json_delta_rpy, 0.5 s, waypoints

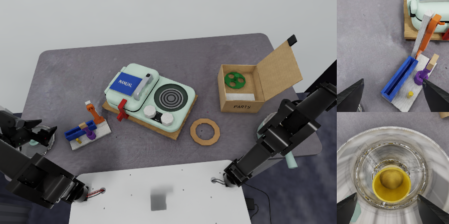R 164 -546 111, 3 6 -100, 82 -58 -1, 71. L 222 387 199, 69 -38 -61, -48 -88 0, 71. Camera -146 -44 865, 50 -3 -87, -9 -100 -1

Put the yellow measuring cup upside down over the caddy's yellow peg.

{"right": {"position": {"x": 2.7, "y": -2.9, "z": -48.5}, "rotation": {"roll": -0.8, "pitch": -0.6, "yaw": 0.1}, "grip": 0.50}, "left": {"rotation": {"roll": 0.1, "pitch": 0.0, "yaw": 0.0}, "grip": 0.82}}
